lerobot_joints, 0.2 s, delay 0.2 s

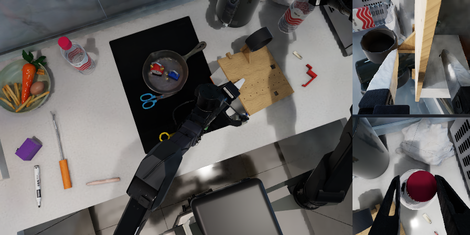R joints -25 109 -109 27 9 -1, 508 -507 263, 71 -19 -68, -27 -96 0, 32. L joints -55 150 -116 -17 -8 115, 375 -244 99, 36 -84 -41, -4 42 -91, 43. Camera 230 24 906, 15 -6 -99, -38 -93 0
{"right_j1.pos": -25.2, "right_j2.pos": 108.9, "right_j3.pos": -108.8, "right_j4.pos": 27.1, "right_j5.pos": 9.5, "right_j6.pos": -1.5, "right_grip.pos": 32, "left_j1.pos": -54.7, "left_j2.pos": 150.0, "left_j3.pos": -116.3, "left_j4.pos": -17.0, "left_j5.pos": -8.2, "left_j6.pos": 114.7, "left_grip.pos": 43}

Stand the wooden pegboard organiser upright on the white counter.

{"right_j1.pos": -25.2, "right_j2.pos": 108.9, "right_j3.pos": -108.8, "right_j4.pos": 27.1, "right_j5.pos": 9.5, "right_j6.pos": -1.5, "right_grip.pos": 0, "left_j1.pos": -54.8, "left_j2.pos": 151.5, "left_j3.pos": -119.5, "left_j4.pos": -14.5, "left_j5.pos": -8.2, "left_j6.pos": 114.4, "left_grip.pos": 0}
